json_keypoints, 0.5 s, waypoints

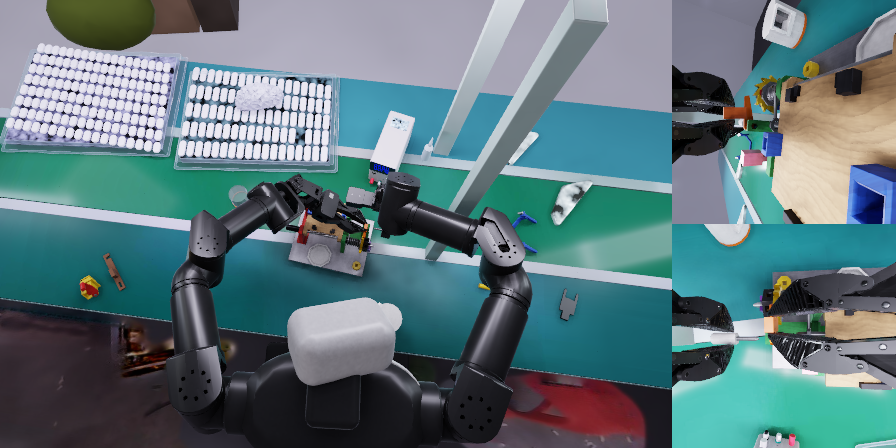R 485 -133 133, 0 0 -100, 98 -19 0, 15. L 483 -61 161, -21 -82 -53, 98 -18 -11, 16. Camera 49 -5 1389, 34 2 -94, 5 -100 0
{"right": {"points": [484.2, -132.7, 253.3, 467.4, -129.3, 133.2, 502.1, -135.9, 133.4]}, "left": {"points": [508.7, 37.5, 225.1, 500.4, -63.9, 159.1, 465.7, -57.4, 163.1]}}

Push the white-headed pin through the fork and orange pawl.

{"right": {"points": [483.6, -133.2, 253.5, 475.2, -130.6, 133.4, 494.8, -134.3, 133.6]}, "left": {"points": [508.2, 35.3, 220.8, 492.1, -65.0, 156.2, 472.6, -61.3, 158.3]}}
